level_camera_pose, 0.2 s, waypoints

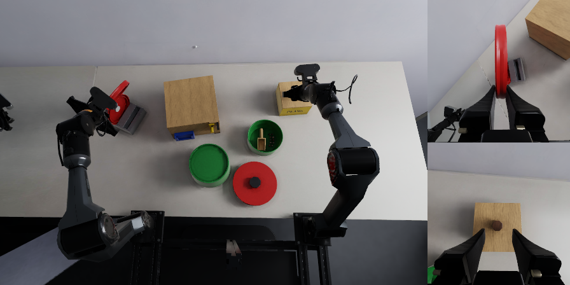R 283 903 486, -2 87 49, 100 0 5, 47. L -402 753 356, -12 76 63, 71 51 -49, 16. Camera 1031, -5 95 30, 100 5 0
R571726371498587549600500505047 L400688339488576563571551451016

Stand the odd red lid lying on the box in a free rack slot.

L399696338501585553580531449000
